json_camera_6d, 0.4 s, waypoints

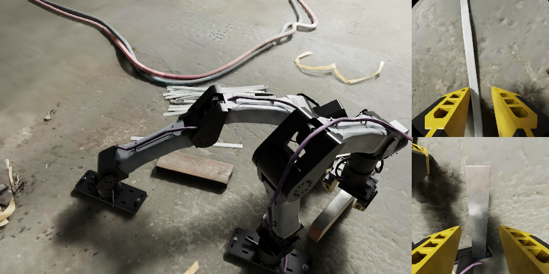R 345 148 875, 3 65 76, 72 51 -47, 60. L 349 68 1047, 46 54 70, 10 76 -64, 35. Camera 841, -1 -67 -74
{"right": {"position": [0.345, 0.148, 0.875], "rotation": [0.689, -0.562, 0.457, 0.724, 0.508, -0.467], "gripper": 0.060}, "left": {"position": [0.349, 0.068, 1.047], "rotation": [0.881, -0.370, -0.296, 0.101, 0.757, -0.645], "gripper": 0.035}}

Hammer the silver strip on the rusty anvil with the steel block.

{"right": {"position": [0.337, 0.120, 0.833], "rotation": [0.690, -0.531, 0.492, 0.724, 0.513, -0.461], "gripper": 0.060}, "left": {"position": [0.313, 0.022, 0.984], "rotation": [0.880, -0.371, -0.296, 0.090, 0.743, -0.664], "gripper": 0.036}}
